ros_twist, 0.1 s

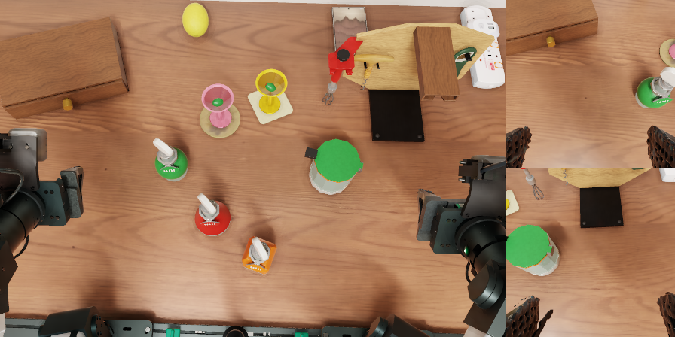R 220 -308 258, 71 1 -71, 2 -100 0, 79. L 240 276 254, 71 1 -71, 2 -100 0, 80. Camera 47 -26 869, 32 1 -95, 3 -100 0

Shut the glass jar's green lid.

finished: true
